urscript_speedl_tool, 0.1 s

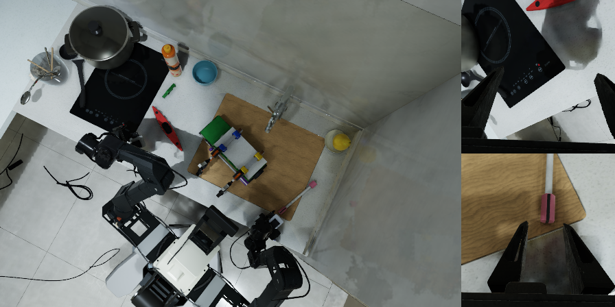R 195 1411 -37, 58 62 53, 67 1 -74, 34. L -378 1246 257, 16 82 55, 28 49 -82, 92. Camera 1458, 1 99 16, 100 -1 0

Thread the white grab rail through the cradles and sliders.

speedl(in_tool([-0.007, 0.007, 0.004, 0.00, 0.00, 0.00]), a=5) # right
rq_move(160) # right
speedl(in_tool([0.000, 0.000, 0.000, 0.00, 0.00, 0.00]), a=5) # left
rq_move(1) # left
